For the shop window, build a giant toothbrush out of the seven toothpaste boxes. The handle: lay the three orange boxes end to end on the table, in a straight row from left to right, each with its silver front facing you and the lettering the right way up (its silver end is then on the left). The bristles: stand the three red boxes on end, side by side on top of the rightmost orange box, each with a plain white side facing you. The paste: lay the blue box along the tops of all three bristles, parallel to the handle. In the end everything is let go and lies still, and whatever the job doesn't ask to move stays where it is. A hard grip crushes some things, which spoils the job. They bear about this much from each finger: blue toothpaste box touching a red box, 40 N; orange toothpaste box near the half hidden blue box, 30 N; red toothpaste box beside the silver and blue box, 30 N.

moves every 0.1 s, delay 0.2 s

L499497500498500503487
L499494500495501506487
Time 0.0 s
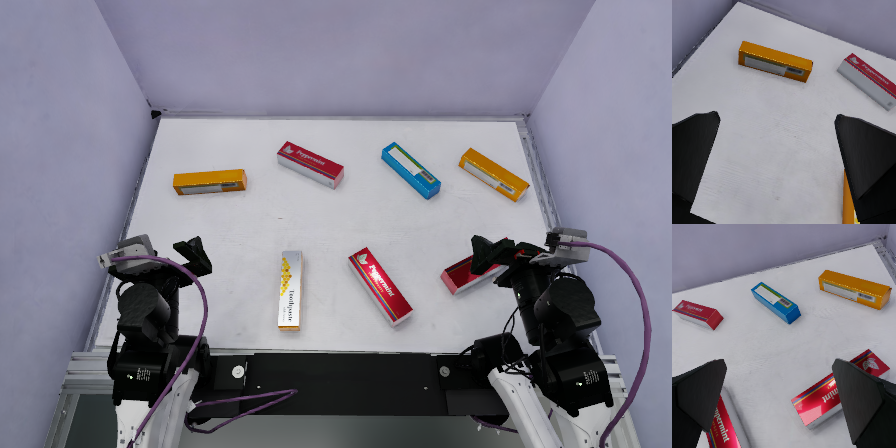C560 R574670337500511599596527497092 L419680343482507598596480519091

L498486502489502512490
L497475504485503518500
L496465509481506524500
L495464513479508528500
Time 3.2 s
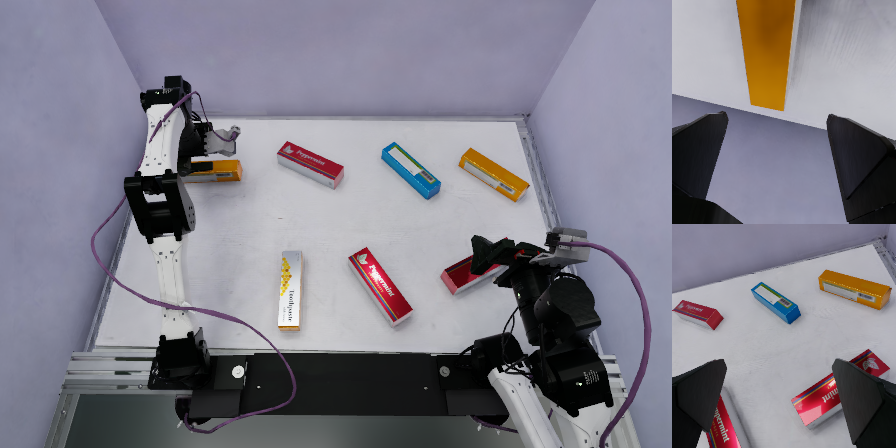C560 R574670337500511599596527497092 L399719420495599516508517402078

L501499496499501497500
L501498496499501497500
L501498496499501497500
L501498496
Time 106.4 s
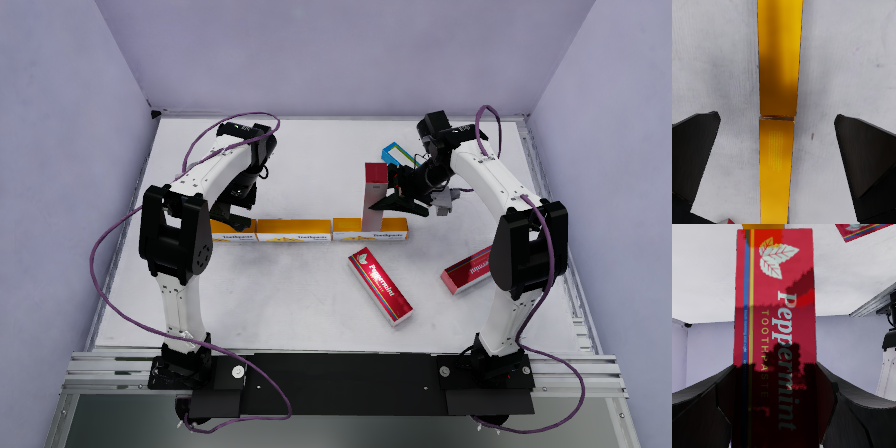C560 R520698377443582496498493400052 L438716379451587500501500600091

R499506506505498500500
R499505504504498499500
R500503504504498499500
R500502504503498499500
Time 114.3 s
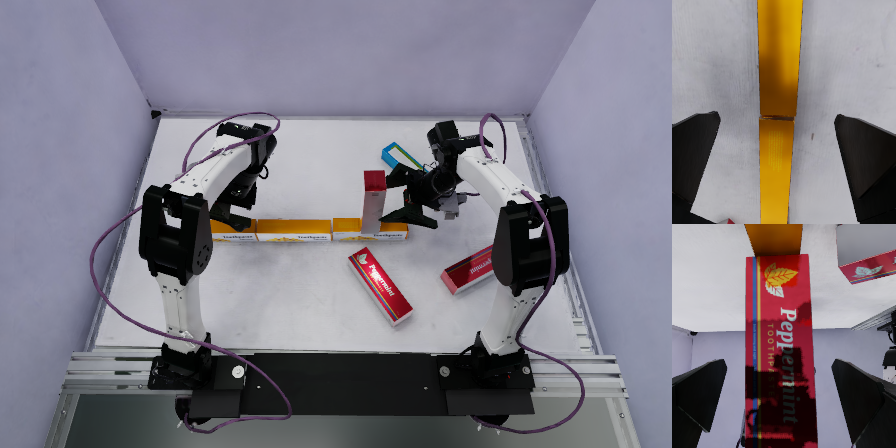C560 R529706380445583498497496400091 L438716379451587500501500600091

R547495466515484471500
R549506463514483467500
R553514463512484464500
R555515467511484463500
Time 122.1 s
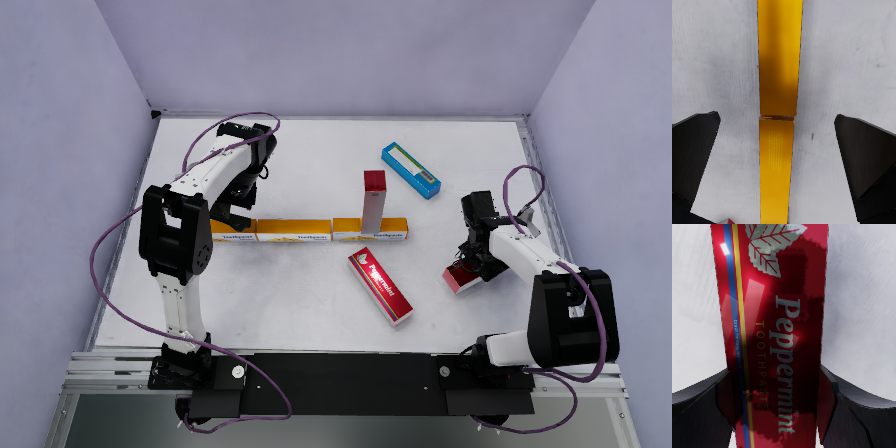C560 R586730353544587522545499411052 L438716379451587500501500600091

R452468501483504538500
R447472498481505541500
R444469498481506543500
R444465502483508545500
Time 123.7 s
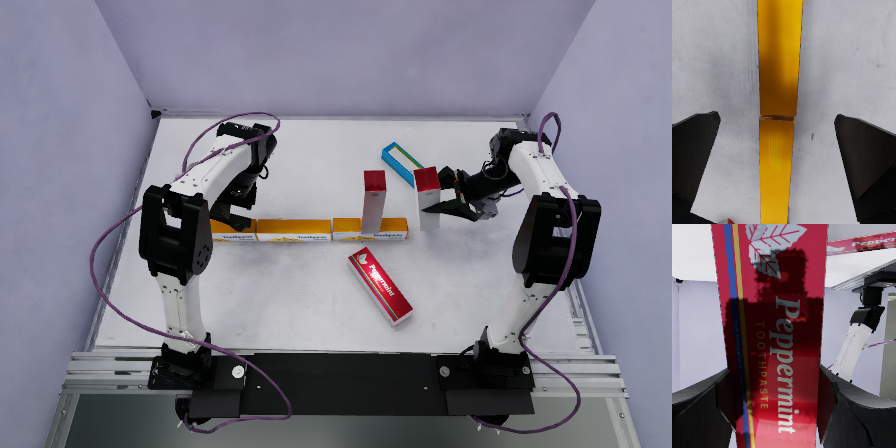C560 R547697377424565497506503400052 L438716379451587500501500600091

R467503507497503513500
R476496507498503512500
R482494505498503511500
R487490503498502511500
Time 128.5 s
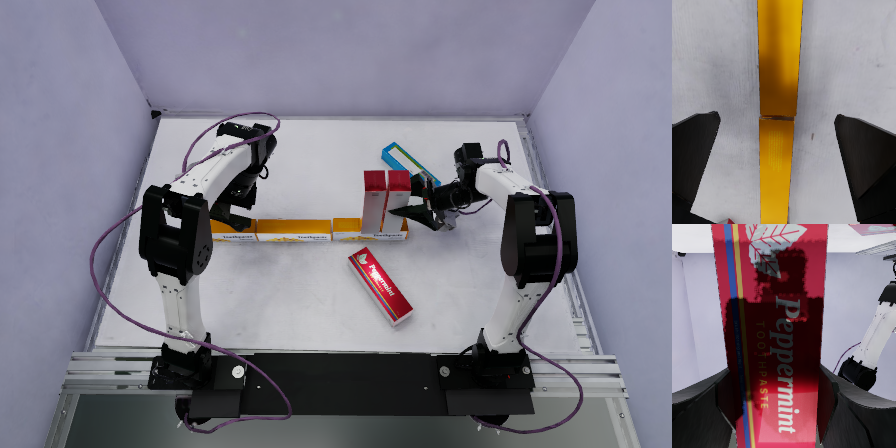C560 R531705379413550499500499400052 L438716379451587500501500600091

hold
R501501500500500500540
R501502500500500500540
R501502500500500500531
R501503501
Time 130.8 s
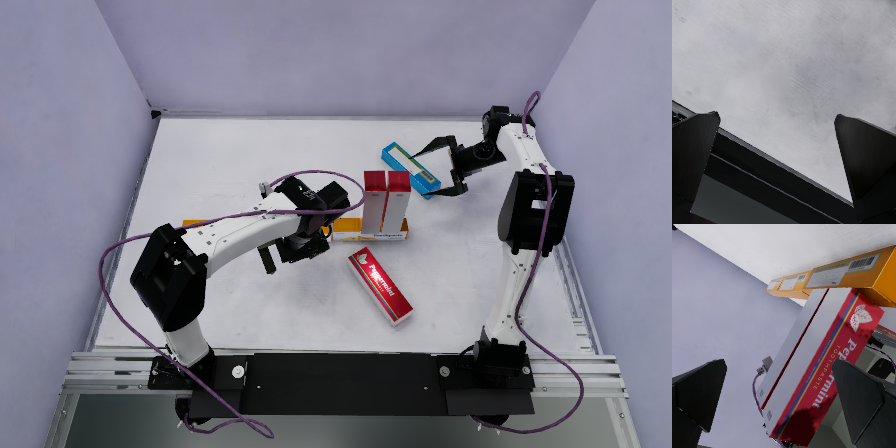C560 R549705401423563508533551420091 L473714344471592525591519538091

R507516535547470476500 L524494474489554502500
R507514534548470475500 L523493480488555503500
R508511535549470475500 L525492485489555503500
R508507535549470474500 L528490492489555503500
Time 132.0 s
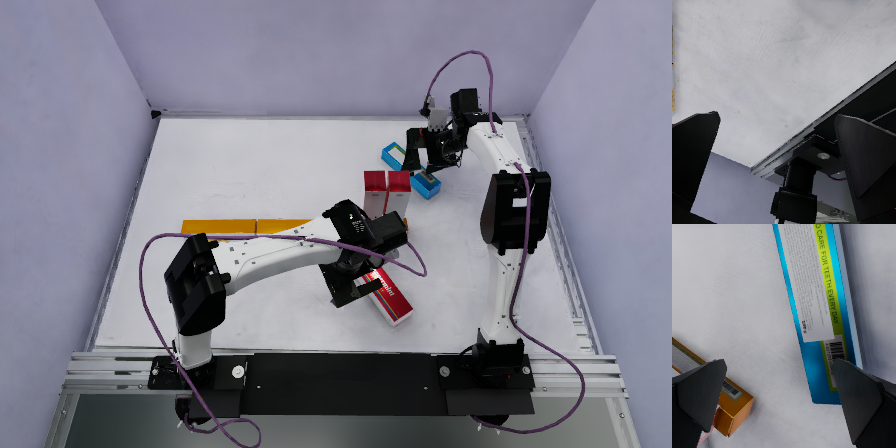C560 R549720417449577539583532546091 L495709334493598518529519406091

R509494525526492486500 L538503510488556504500
R507494523520496491500 L539506509489557503500
R506492519516499494500 L540508508489557502500
R505485518514500495500 L540510505489556501500
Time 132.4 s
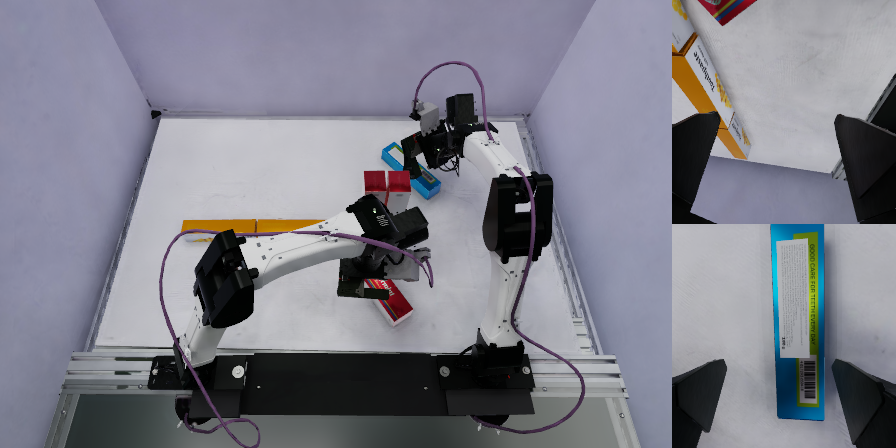C560 R550722420453574547579513559091 L504709338495599513486512402091

R504481517512500496500 L541512503489556501500
R504478516511501496500 L539515501490551500500
R504479514510501496500 L536517498490548499500
R504479514510501496500 L527522496492535498500
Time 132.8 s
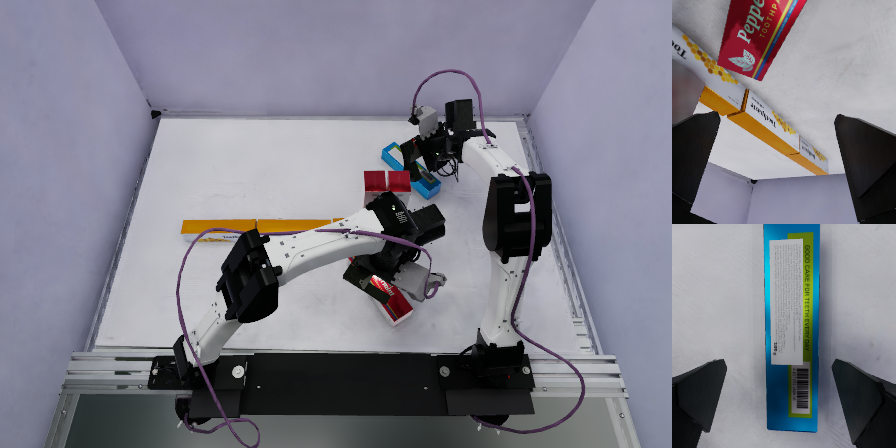C560 R551725421453573550579509561091 L515712342497600508440504420091

R504479514510501496500 L519527494493524498500
R503480512509501497500 L513524494495514497500
R501481509508500498500 L511523494496508497500
R500483506506500499500 L512516494496505496500
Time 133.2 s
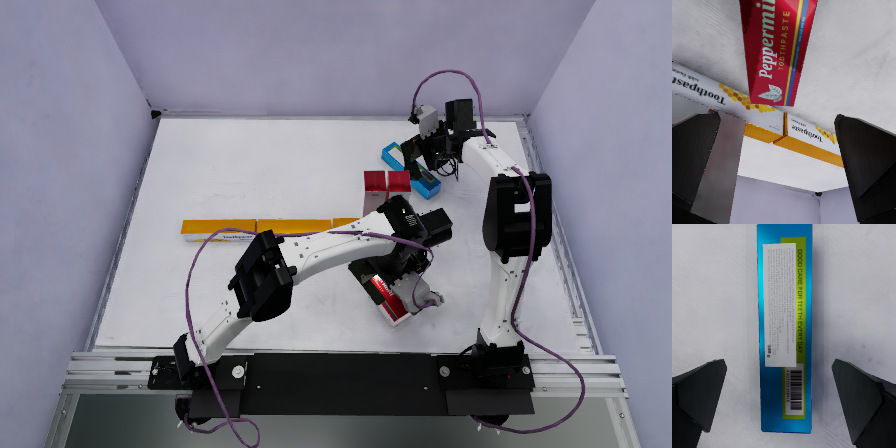C560 R552724422455573552579506561091 L520717343496600503418499443091

R499488504504500500500 L512510494497503496500
R499495501 L511508494496503496500
R499502499 L509508493496502497500
R500505498 L509508493496502497500
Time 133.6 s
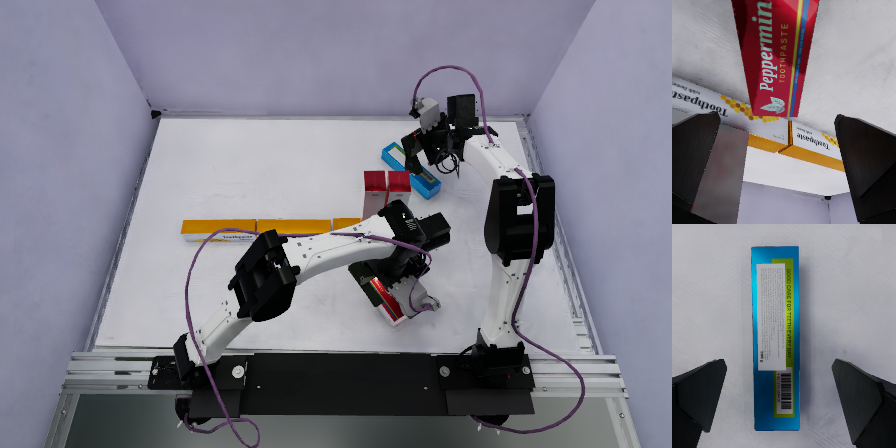C560 R552719425456569557579500561091 L520720343496600503416499446091

R500505498 L508508493496502497500
R500505498 L507507494497502498500
R500505498 L504506495497502499500
R500504499 L503504498
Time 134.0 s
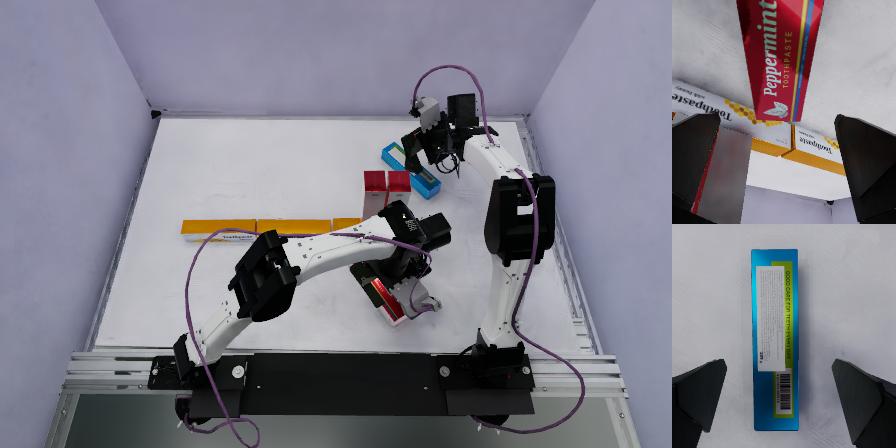C560 R552719425456569558579500561091 L522721342498600501416499447091

R500504498
R500504499
R500504498 L500498501
R500504499 L499498502
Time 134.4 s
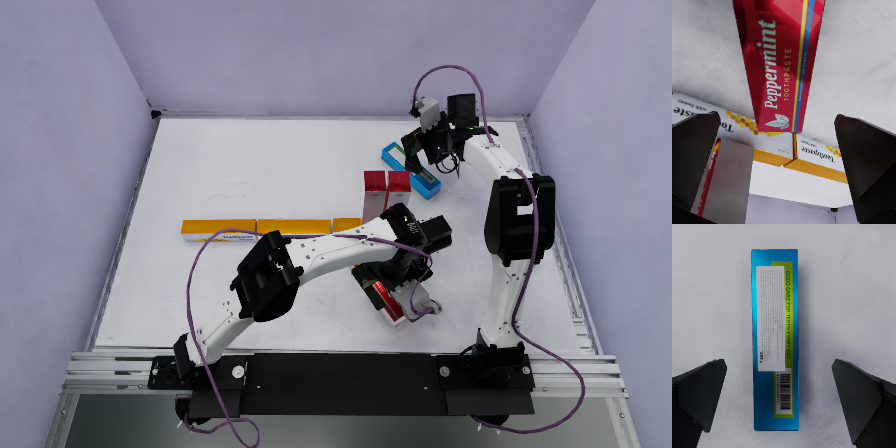C560 R552719425456569558579500561091 L523723341499600499415498448091

R500504499 L499498501
R500504499 L499498501
R500504499 L499498501
R500504499 L500498501
R500504499 L499498501
R500504499 L500498501
R500504499 L499498501
R500503499 L500498501
R500503499 L500498501
R500503499 L500498501
L500498501
L500498501
L500498501
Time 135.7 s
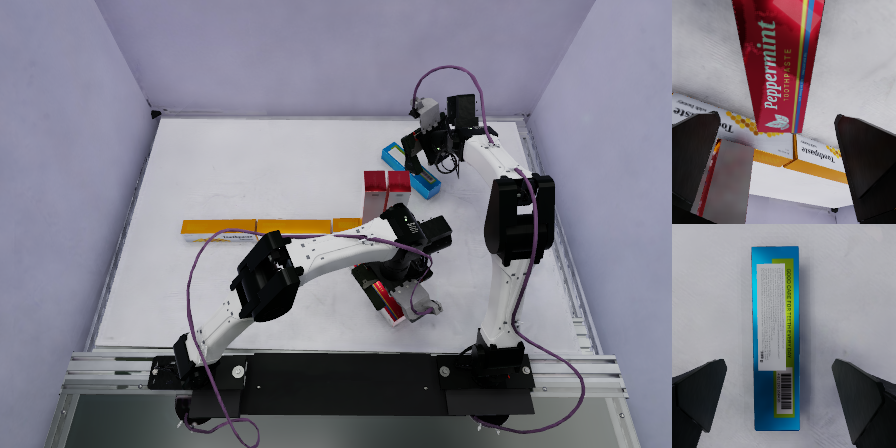C560 R552719425456570557579500561091 L523723341499600499415498448091

hold
L500503500
L501508499
L501519499
L500530498
L500538498
L502540499
L505536500
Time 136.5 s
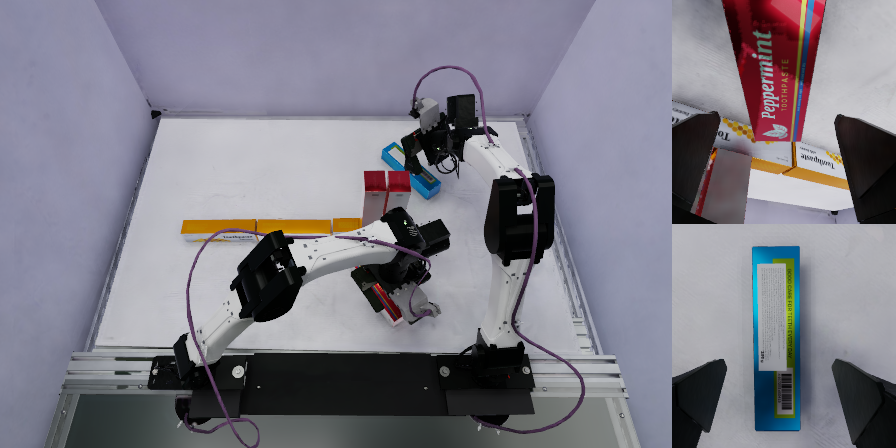C560 R552719425456570557579500561091 L522727340498600498415497448091

L505535500
L504529500
L503524499
L501518499
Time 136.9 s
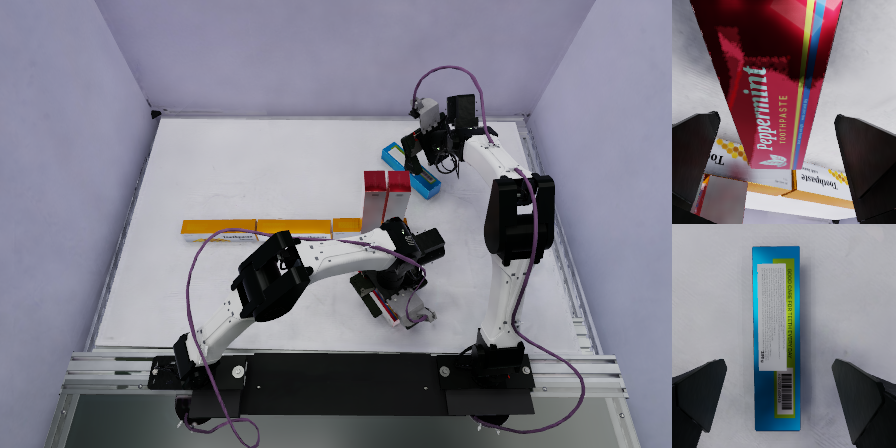C560 R552719425456570557579500561091 L522735340499600499415499448091

L500514498
L499513497
L497513497
L497513497
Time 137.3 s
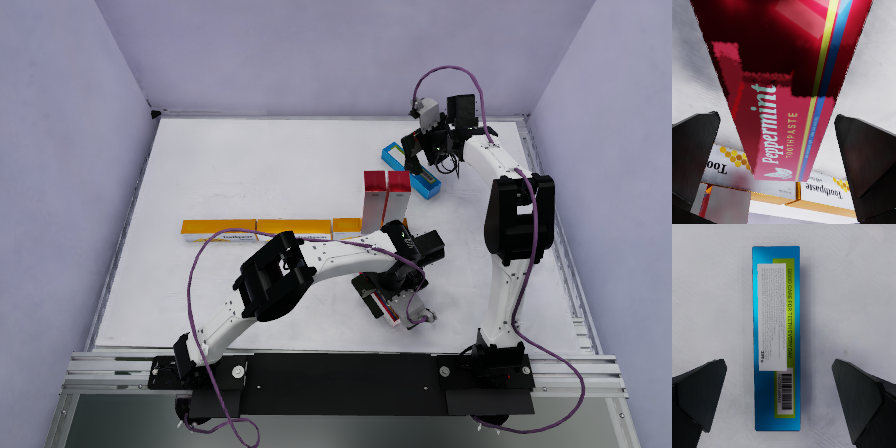C560 R552719425456570557579500561091 L523737341501600500415501448091

L497513497
L497511497
L498507497
L499502499
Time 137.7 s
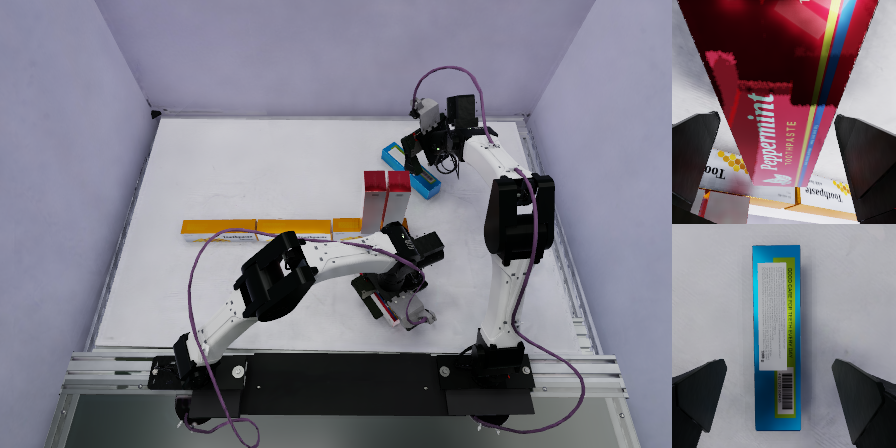C560 R552720424456570557579501561091 L523740341500600499415499448091

hold
L500498501
L500498501
L500498501
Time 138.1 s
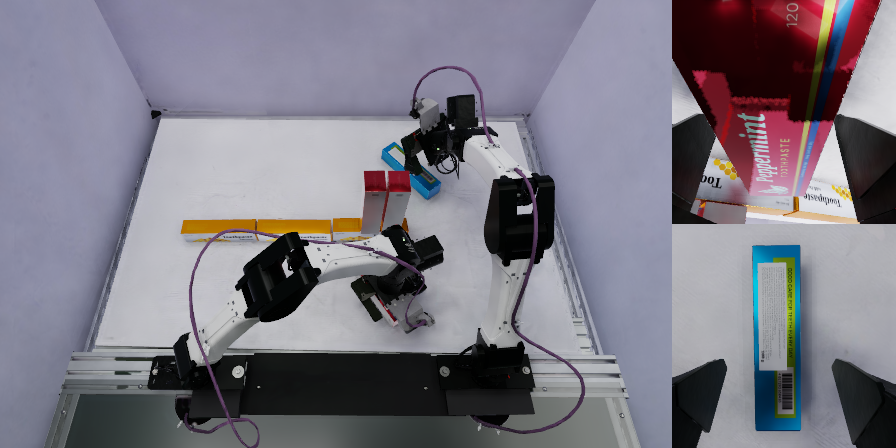C560 R552720424456570557579501561091 L523741340499600499414498448091

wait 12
L500498500500499500494
L500499500500499500494
L501498500500499499488
L501499501500500499488
L501499501500500499488
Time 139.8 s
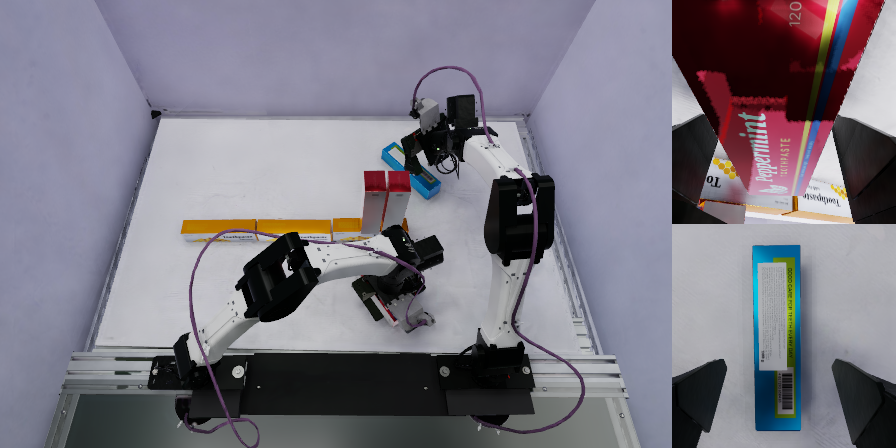C560 R552720424456570557579501561091 L523741340499600499415499448084

L501499500500500500488
L501499500500500500488
L501499500500500500488
L501499501500500499488
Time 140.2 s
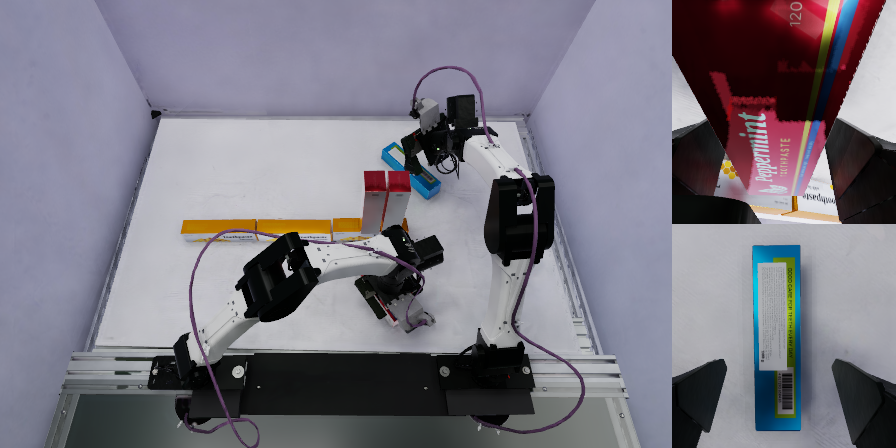C560 R552720424456570557579501561091 L523741340499600499415499448065

L501499500500500499488
L501499500500500500488
L501499499500500500488
L500499500500500500488
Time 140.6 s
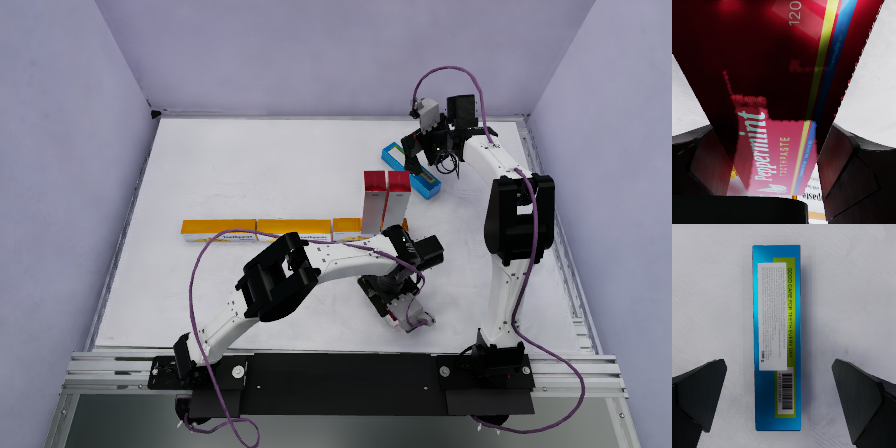C560 R552720424456570557579501561091 L523741340499600499415498447053

L501499501500500500488
L501499500500500499494
L501499500500500499494
L501500500500500500494
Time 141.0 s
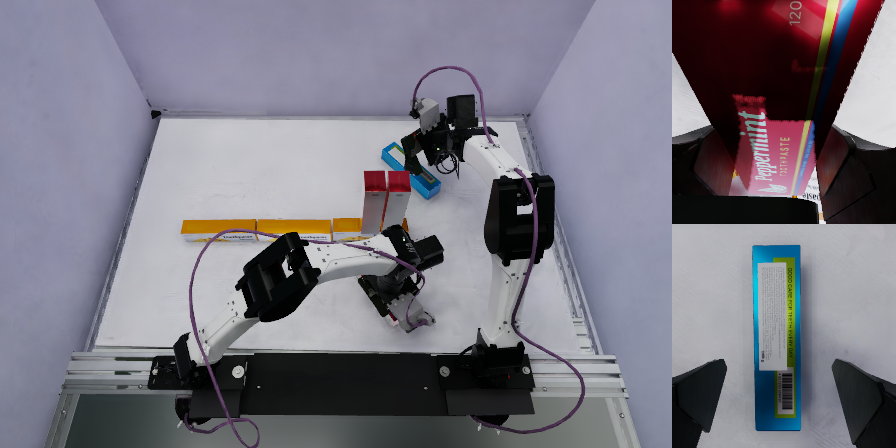C560 R552720424456570557579501561091 L523741340499600499415499447052

L499500500500500500504
L499492500
L500485500
L497465499500499499500
L493447499500498497500
L477440494499493493500
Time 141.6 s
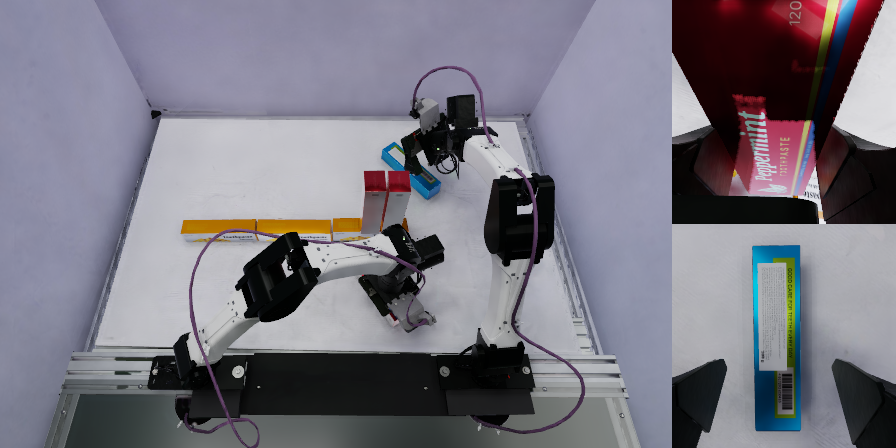C560 R552720424456570557579501561091 L523740340499600499415499447052

L463435489498488488500
L450445484496484485500
L445460484494481483500
L454479487493477479500
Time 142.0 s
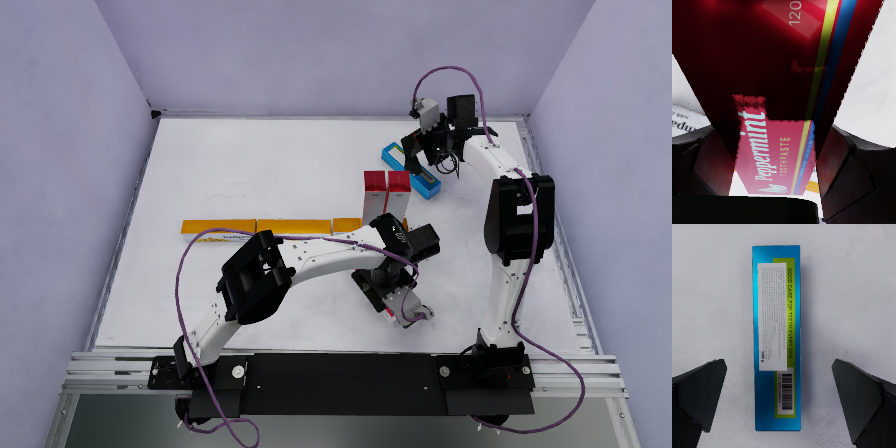C560 R552720424456570557579501561091 L514722337506600499419504441052

L465491488491475474500
L483494495490471468500
L498491501489470462500
L512485509489470458500
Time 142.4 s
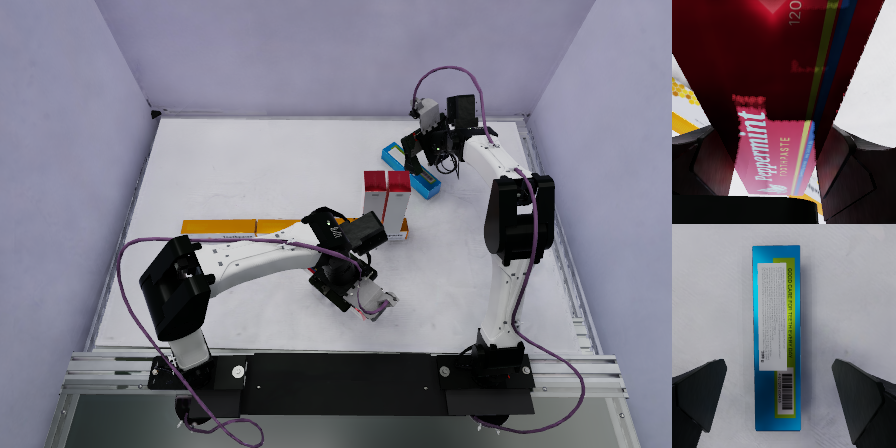C560 R552720424456570557579501561091 L497717333520598496434510426052

L520481513488471456500
L525473516488474455500
L527467519488477454500
L526458520489482453500
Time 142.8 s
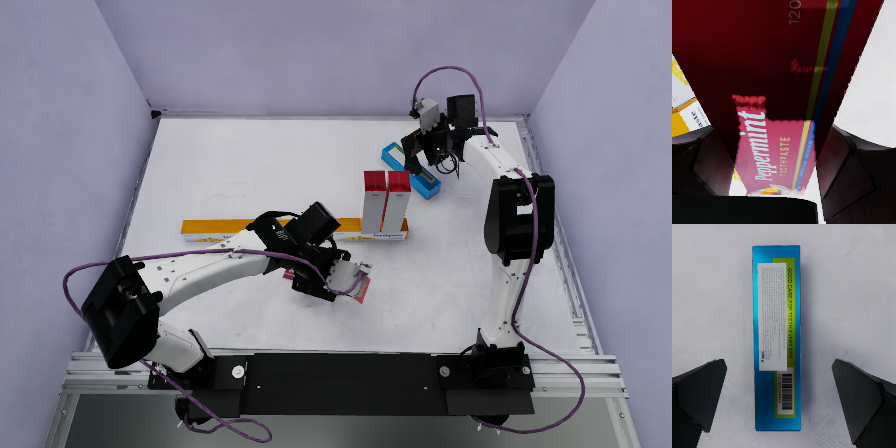C560 R552720424456570557579501561091 L494714335554584499471517406052

L523450522490485452500
L519444521491490453500
L515440519493494454500
L510438516496499457500
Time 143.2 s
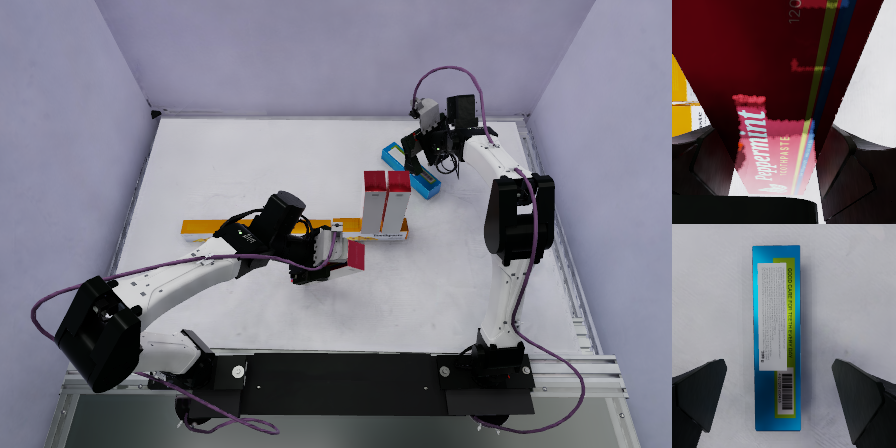C560 R552720424456570557579501561091 L496708341578563506498512401052

L504438514498502460500
L500441514501506465500
L497444515503509468500
L497455523505511474500
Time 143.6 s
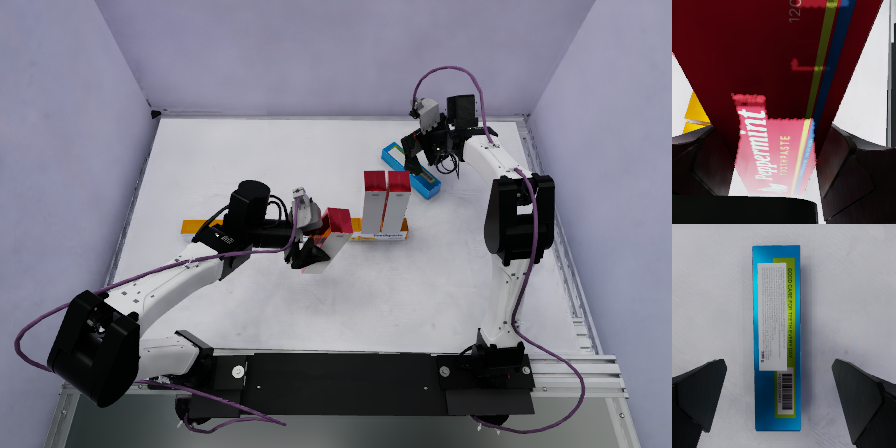C560 R552720424456570557579501561091 L496695348594533512512500401052

L497468530505512479500
L501486542505511485500
L504489552508510488500
L508496555512509490500
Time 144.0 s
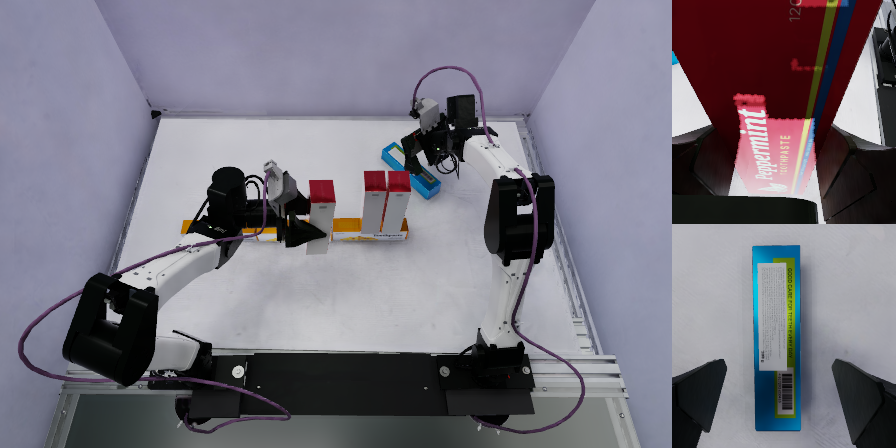C560 R552720424456570557579501561091 L494687357599511508509493401052

L508506553513507492500
L517518536513506493500
L526524522511504495500
L531520509511503496500
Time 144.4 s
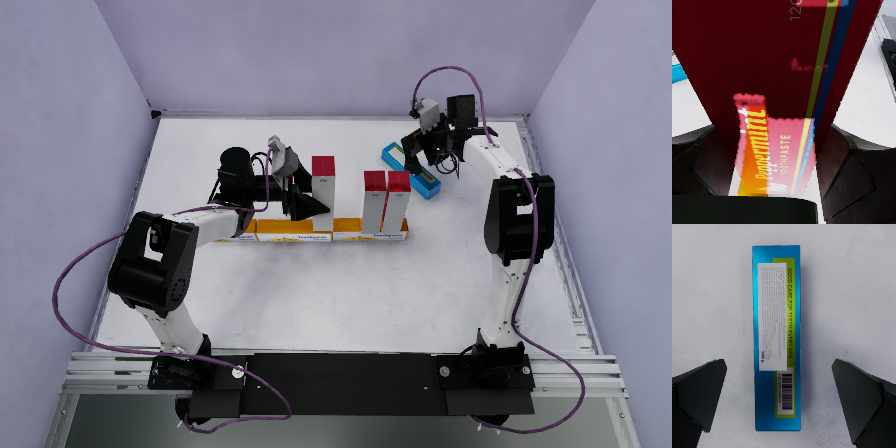C560 R552720424456570557579501561091 L497692374600504502503492400052

L534514503511502496500
L528504503512501496500
L519501506512499496500
L510496508511497496500
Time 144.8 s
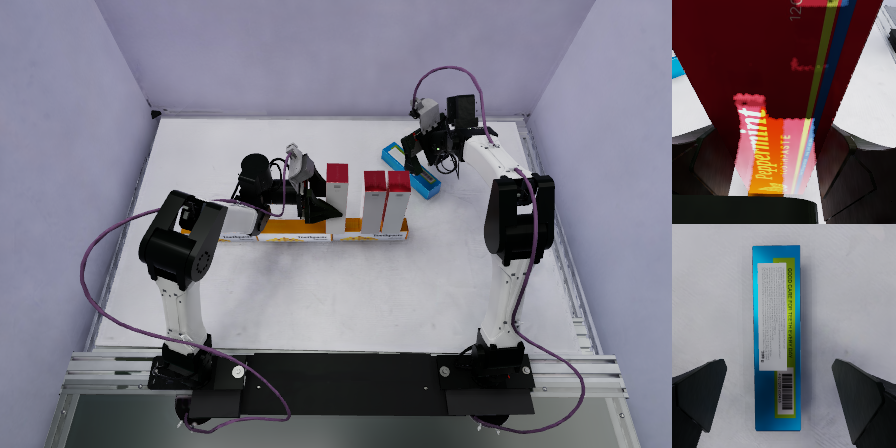C560 R552720424456570557579501561091 L505702376600503497498491400052

L506493508510497496500
L504492508510498496500
L503493506509499497500
L503494506509499497500
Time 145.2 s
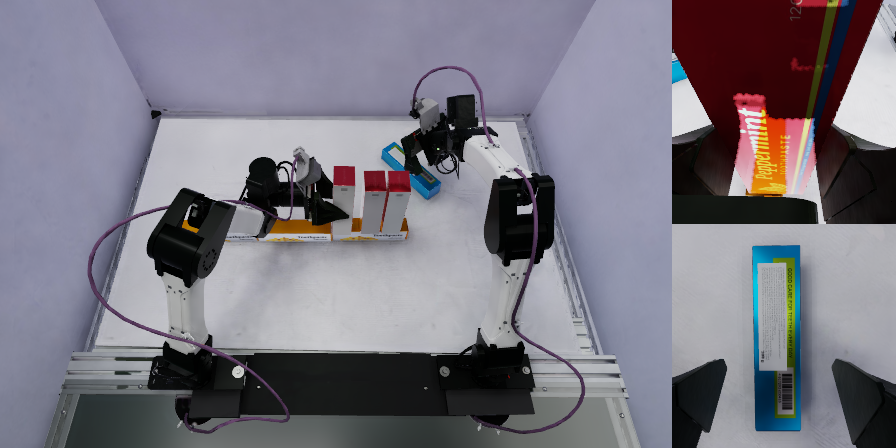C560 R552720424456570557579501561091 L507703377600503498498493400052

L503494505508499497500
L503494505508499497500
L502495503506499498500
L502496502505500499500
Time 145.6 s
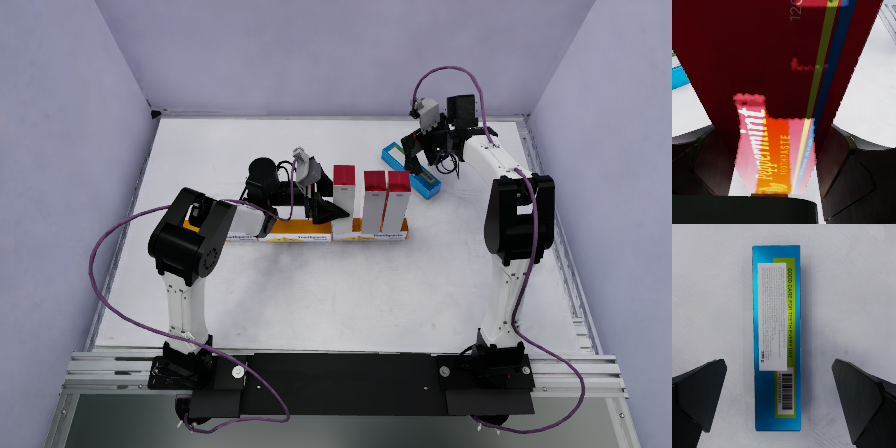C560 R552720424456570557579501561091 L507703377600501499499496400052

L501497501
hold
hold
hold
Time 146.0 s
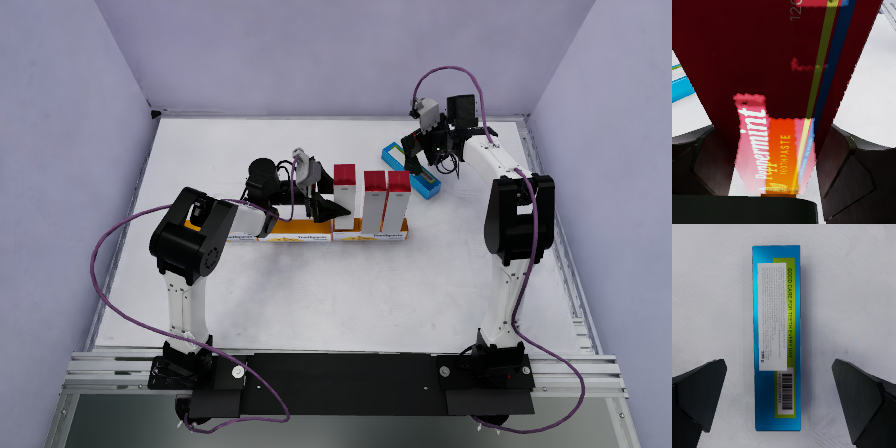C560 R552720424456570557579501561091 L508702378600500499499502400052

hold
R498504502 L502502499
R496508503 L505504498
R493519507 L508507498
R490530509 L510510498
R488539511 L508512500
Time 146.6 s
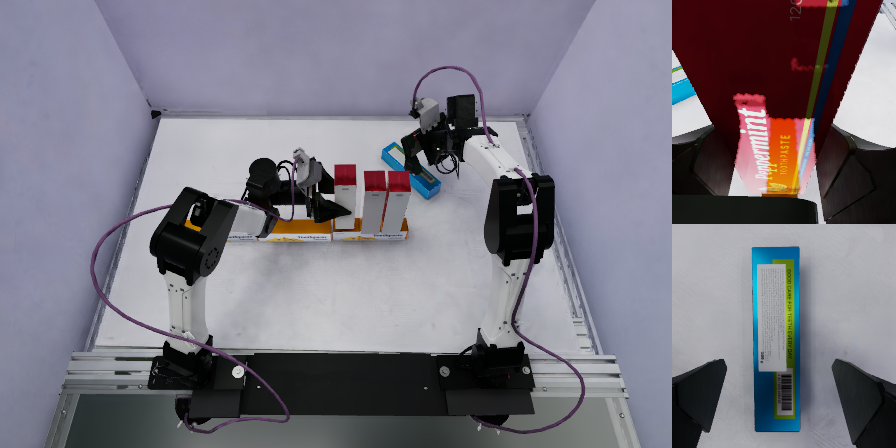C560 R552720425456569557579500561091 L509702378600500499499503400052

R487543510 L506512501
R489535511 L503509502
R491527511 L502506502
R494517510 L502504501
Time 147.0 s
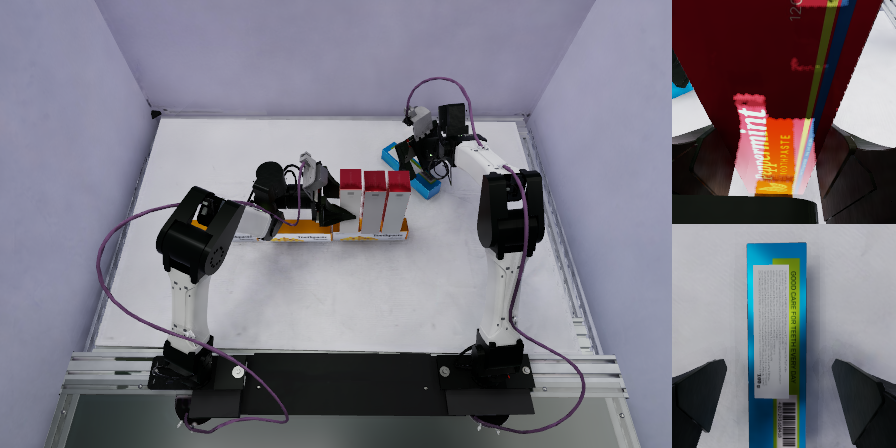C560 R548732427455570555579502562091 L511706377600501498498501400052

R496511509 L501504501
R497505507 L501503501
R498503506 L500502501
R498502504
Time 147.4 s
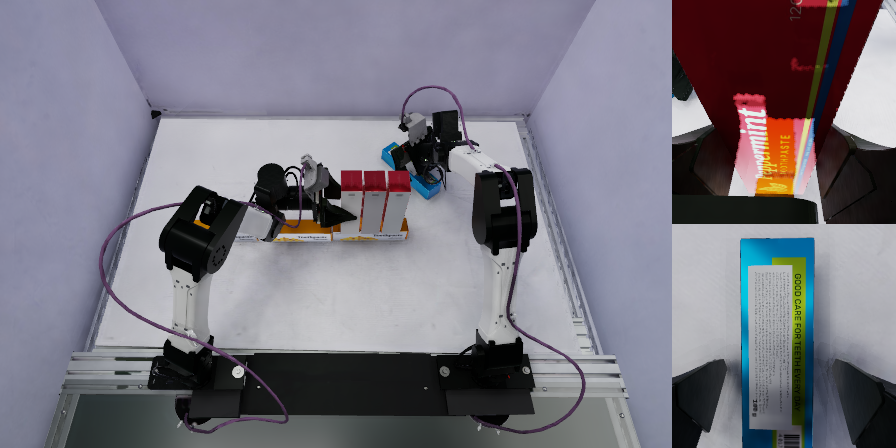C560 R547736429455570555579502562091 L512707377600501499499501400052

R499503504
R499503503
R498503503
R499503503
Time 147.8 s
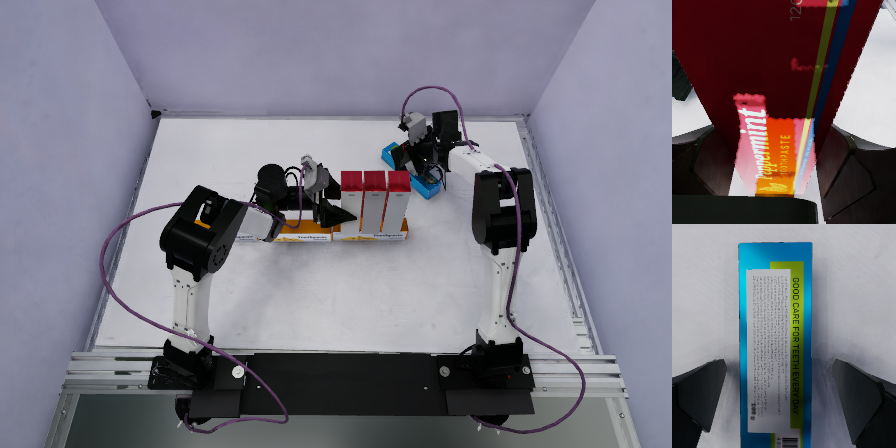C560 R547736429455569556579502562091 L512707377600500499499501400052

R499501502
R500499503
R501496503
R500495503
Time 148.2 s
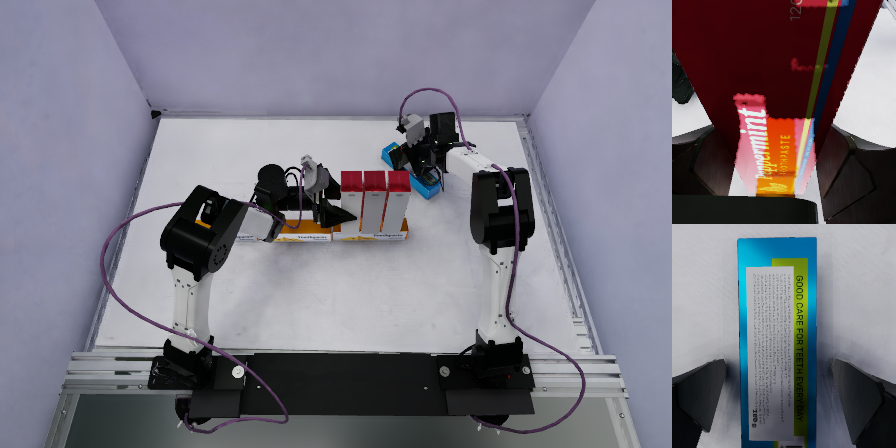C560 R547738429456570556579501561091 L512707377600500499499502400052

R500495503
R500495503
R500496502
R500497501
hold
